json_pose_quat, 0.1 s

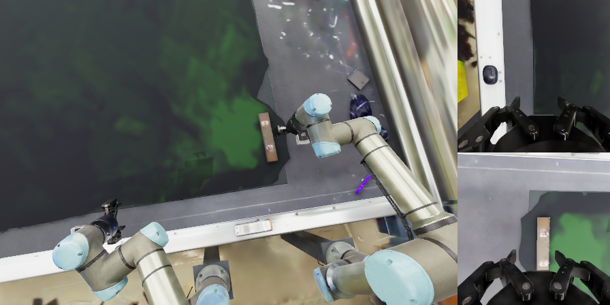R 598 -103 149, -1 1 -100, -1 100 1, 87. L 353 620 164, 23 0 -97, 97 0 23, 87. Camera 372 266 1057, 19 -11 -98, -14 -99 8
{"right": {"position": [0.598, -0.103, 0.149], "rotation": [0.003, 0.003, -1.000, -0.003], "gripper": 0.087}, "left": {"position": [0.353, 0.620, 0.164], "rotation": [0.081, 0.702, 0.703, 0.080], "gripper": 0.087}}

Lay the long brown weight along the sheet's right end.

{"done": true}
